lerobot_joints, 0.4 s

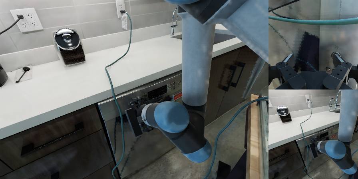R joints -170 -37 133 -232 -119 -65, 510 105 -131, 70 -36 -62, 55 -28 79, 85. Camera 236 441 285, 53 -65 -55, -81 -59 -9
{"j1.pos": -170.1, "j2.pos": -37.0, "j3.pos": 133.2, "j4.pos": -231.7, "j5.pos": -118.7, "j6.pos": -64.9, "grip.pos": 100}

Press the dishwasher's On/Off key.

{"j1.pos": -170.9, "j2.pos": -36.5, "j3.pos": 131.5, "j4.pos": -230.8, "j5.pos": -118.1, "j6.pos": -65.5, "grip.pos": 100}
